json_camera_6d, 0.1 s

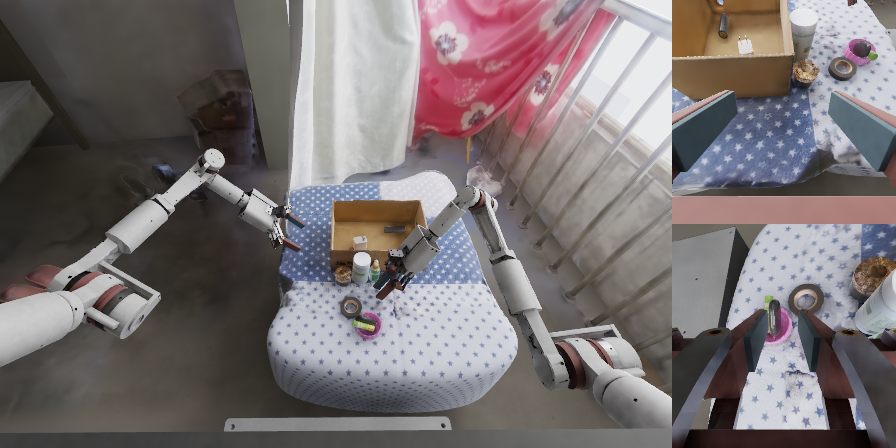R 115 169 827, -54 73 42, -9 -55 83, 28. L -99 40 916, 71 51 48, -8 74 -67, 78. Base. Camera 848, 0 -66 -75
{"right": {"position": [0.115, 0.169, 0.827], "rotation": [-0.836, -0.412, -0.362, -0.090, -0.547, 0.832], "gripper": 0.028}, "left": {"position": [-0.099, 0.040, 0.916], "rotation": [0.696, -0.434, -0.572, -0.085, 0.741, -0.666], "gripper": 0.078}, "base": [0.000, 0.000, 0.000]}

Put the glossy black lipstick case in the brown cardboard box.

{"right": {"position": [0.113, 0.182, 0.825], "rotation": [-0.827, -0.432, -0.360, -0.093, -0.525, 0.846], "gripper": 0.027}, "left": {"position": [-0.098, 0.040, 0.916], "rotation": [0.695, -0.436, -0.572, -0.083, 0.742, -0.666], "gripper": 0.078}, "base": [0.000, 0.000, 0.000]}
